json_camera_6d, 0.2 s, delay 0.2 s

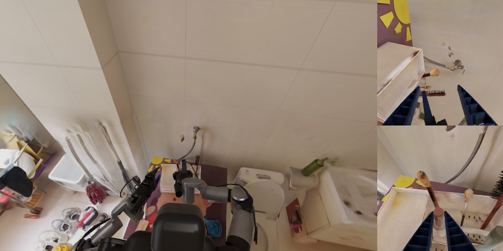R -49 307 1204, -18 -13 98, 98 -4 18, 17. L -187 295 1128, 33 -45 83, -3 -88 -47, 60. Camera 1229, 3 -68 -73
{"right": {"position": [-0.049, 0.307, 1.204], "rotation": [-0.021, -0.991, -0.134, 0.983, -0.044, 0.176], "gripper": 0.017}, "left": {"position": [-0.187, 0.295, 1.128], "rotation": [-0.942, -0.128, 0.310, -0.033, -0.885, -0.465], "gripper": 0.060}}

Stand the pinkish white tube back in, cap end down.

{"right": {"position": [-0.012, 0.239, 1.133], "rotation": [0.278, -0.954, -0.112, 0.923, 0.234, 0.305], "gripper": 0.002}, "left": {"position": [-0.166, 0.297, 1.126], "rotation": [-0.931, -0.135, 0.340, -0.036, -0.892, -0.451], "gripper": 0.060}}
